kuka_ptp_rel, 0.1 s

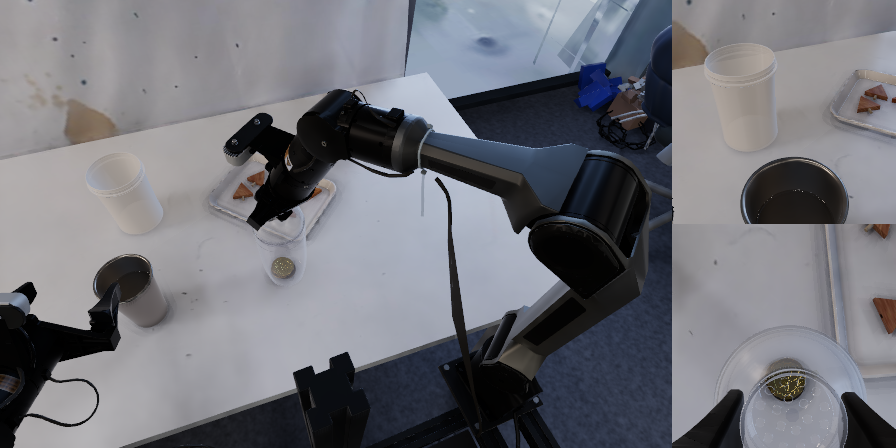R joints 30 89 -73 3 52 -4, 300 -50 212, 35 29 -89, 63 -77 0, 39. L joints -20 27 -13 -5 9 5, 220 233 230, 91 -26 -34, -29 -96 -6, 99. Camera -119 -6 718, 56 -19 -81, -31 -95 0

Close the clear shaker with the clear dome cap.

R: PTP_REL {A1 0.01, A2 0.02, A3 0.08, A4 0.00, A5 -0.09, A6 -0.02}
R: GRIP(25.4)
L: GRIP(99.8)
